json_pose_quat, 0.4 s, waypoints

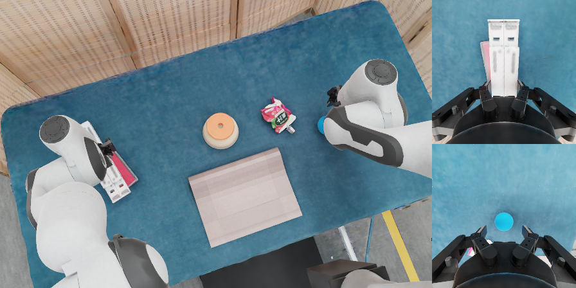R 512 -312 99, 0 0 -100, -100 -6 0, 85. L 573 412 58, -1 -1 -100, -32 95 -1, 59. Camera 250 125 1206, 24 -6 -97, -25 -97 0
{"right": {"position": [0.512, -0.312, 0.099], "rotation": [0.000, -0.729, 0.685, -0.001], "gripper": 0.085}, "left": {"position": [0.573, 0.412, 0.058], "rotation": [0.004, 0.160, -0.987, 0.003], "gripper": 0.059}}

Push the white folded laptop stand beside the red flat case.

{"right": {"position": [0.512, -0.311, 0.099], "rotation": [0.003, -0.731, 0.683, -0.003]}, "left": {"position": [0.540, 0.303, 0.054], "rotation": [0.001, 0.161, -0.987, 0.005], "gripper": 0.019}}
